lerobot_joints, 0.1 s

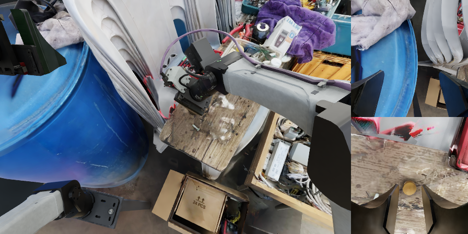R joints 42 131 103 -36 -18 -34, 357 55 23, 8 50 -86, 98 -17 -1, 35. L joints 17 59 75 -52 13 9, 276 364 305, 82 1 -57, 2 -100 0, 87. Camera 62 0 558, 42 18 -89, 20 -97 -10
{"right_j1.pos": 42.2, "right_j2.pos": 131.4, "right_j3.pos": 102.6, "right_j4.pos": -36.3, "right_j5.pos": -18.4, "right_j6.pos": -33.6, "right_grip.pos": 40, "left_j1.pos": 16.9, "left_j2.pos": 59.2, "left_j3.pos": 75.3, "left_j4.pos": -52.1, "left_j5.pos": 13.1, "left_j6.pos": 9.1, "left_grip.pos": 100}

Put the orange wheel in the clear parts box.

{"right_j1.pos": 42.3, "right_j2.pos": 131.4, "right_j3.pos": 101.9, "right_j4.pos": -35.8, "right_j5.pos": -18.3, "right_j6.pos": -33.6, "right_grip.pos": 41, "left_j1.pos": 16.9, "left_j2.pos": 59.2, "left_j3.pos": 75.3, "left_j4.pos": -52.1, "left_j5.pos": 13.1, "left_j6.pos": 9.1, "left_grip.pos": 100}
